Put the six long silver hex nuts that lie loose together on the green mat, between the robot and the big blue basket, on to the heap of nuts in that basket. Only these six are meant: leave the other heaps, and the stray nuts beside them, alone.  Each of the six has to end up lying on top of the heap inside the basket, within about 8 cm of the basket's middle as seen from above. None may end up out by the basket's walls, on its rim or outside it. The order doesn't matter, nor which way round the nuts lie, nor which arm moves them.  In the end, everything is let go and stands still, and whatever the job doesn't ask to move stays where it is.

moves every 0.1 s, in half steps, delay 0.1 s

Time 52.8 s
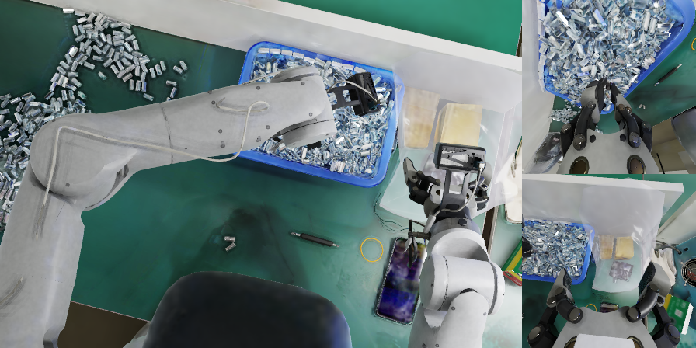C579 R576764306509555583599500489121e556764184 L522781323513598515527512404006e442701289

L517504521506510499495
L513506516504512497495
L513506512504512497495
L509506513504510499495
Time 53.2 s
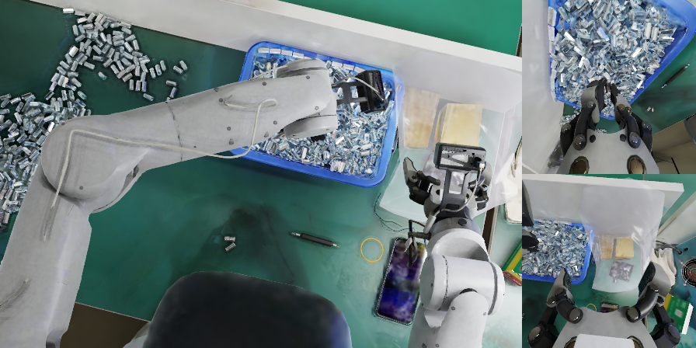C579 R576764306509555583599500489121e556764184 L525782327515597517518514403006e445701289

L510506508504510499495
L510506510502506500495
L510508508
L508508509
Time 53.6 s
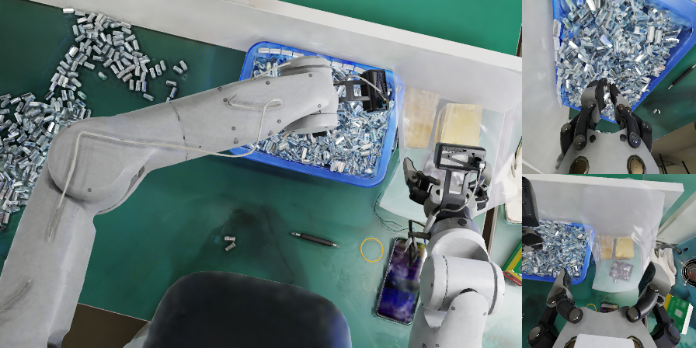C579 R576764306509555583599500489121e556764184 L527783329517597518513516402006e447701288

L505504503
hold
hold
hold
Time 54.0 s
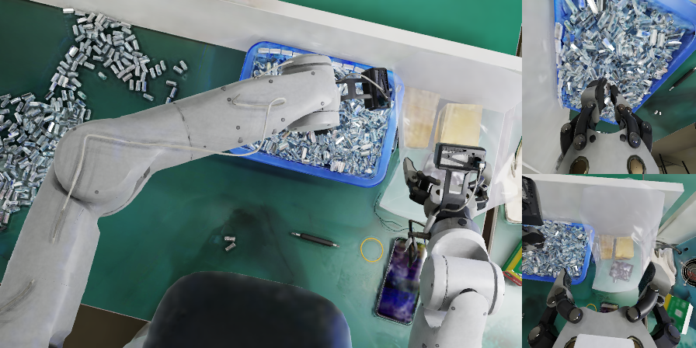C579 R576764306509555583599500489121e556764184 L527784330517597518513516402006e448702288

L502500500502502500514
L502500500502502500507
hold
hold
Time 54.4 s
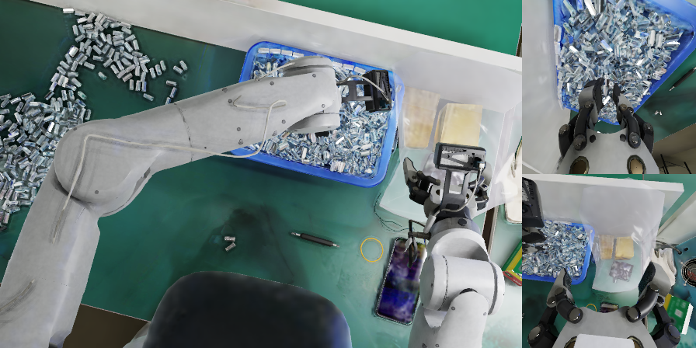C579 R576764306509555583599500489121e556764184 L528784330517597518512516402014e448702288

hold
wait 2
L490492490
L481486479
L466484462498502502500
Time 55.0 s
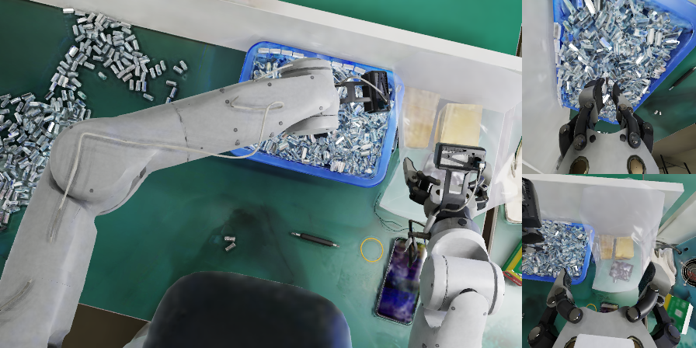C579 R576764306509555583599500489121e556764184 L526783329517597519512517402013e446701288

L457486450496502503500
L456488446495504503500
L456494446496504503500
L454500444496504503500
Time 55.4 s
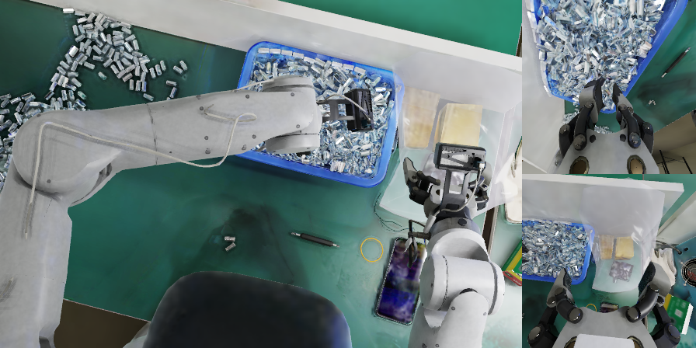C579 R576764306509555583599500489121e556764184 L518781319516597516511515402013e435699290

L451504441497504505500
L468504464
L470508463496502503500
L460512455496502503500
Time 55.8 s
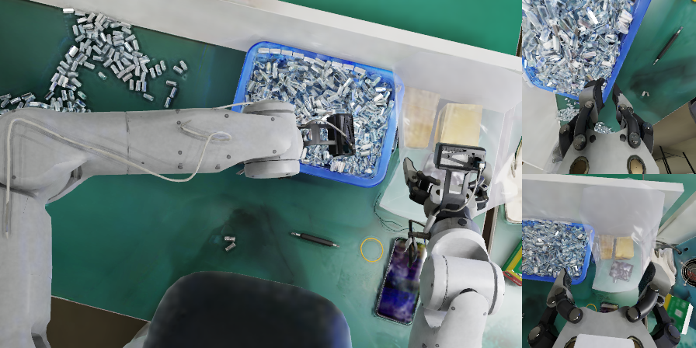C579 R576764306509555583599500489121e556764184 L511781310514598515509513401013e427698291

L451516443496504503500
L467512460
L468516462496502503500
L460522455497502505500
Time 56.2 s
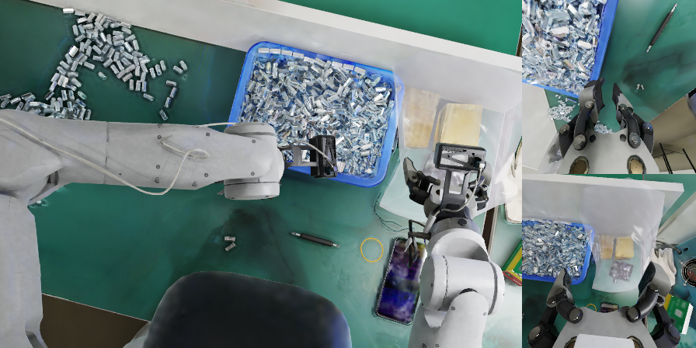C579 R576764306509555583599500489121e556764184 L503784301513598513507512401013e420699290

L452528445495504505500
L470518461
L470522465496502503500
L464530456496502503500
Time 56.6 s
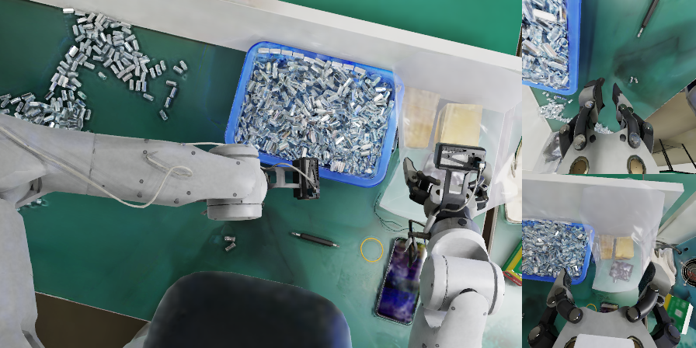C579 R576764306509555583599500489121e556764184 L496788293511599511505510401013e415700289

L459536451497504505500
L462538453495504505500
L462542453495504505500
L473530469496502503500
